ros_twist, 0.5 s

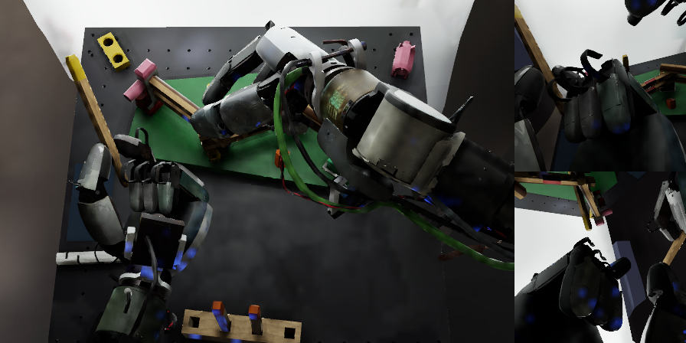R 473 32 238, 17 98 -8, -86 18 48, 22, tips 40 94 66, 43 47 71, 23 74 2, 36 73 -13, 47 71 -29. L 449 139 209, 77 60 21, 63 -66 -41, 9, tips 35 -89 74, 32 -51 76, 25 -73 17, 41 -70 5, 56 -67 -8. Camera 153 -24 854, 38 1 -93, -4 -100 -3

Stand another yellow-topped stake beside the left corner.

right_twist: {linear: {x: 0.000, y: 0.000, z: 0.000}, angular: {x: 0.00, y: 0.00, z: 0.00}}
right_gripper: {position: 0.029}
right_thumb: {thumb_x: 0.000, thumb_y: 0.000, thumb_z: 0.000}
right_index: {index_x: 0.000, index_y: 0.000, index_z: 0.000}
right_middle: {middle_x: 0.000, middle_y: 0.000, middle_z: 0.000}
right_ring: {ring_x: 0.000, ring_y: 0.000, ring_z: 0.000}
right_little: {little_x: 0.000, little_y: 0.000, little_z: 0.000}
left_twist: {linear: {x: 0.023, y: -0.015, z: -0.005}, angular: {x: 0.65, y: -0.32, z: -0.07}}
left_gripper: {position: 0.000}
left_thumb: {thumb_x: 0.000, thumb_y: 0.000, thumb_z: 0.000}
left_index: {index_x: 0.000, index_y: 0.000, index_z: 0.000}
left_middle: {middle_x: 0.000, middle_y: 0.000, middle_z: 0.000}
left_ring: {ring_x: 0.000, ring_y: 0.000, ring_z: 0.000}
left_little: {little_x: 0.000, little_y: 0.000, little_z: 0.000}
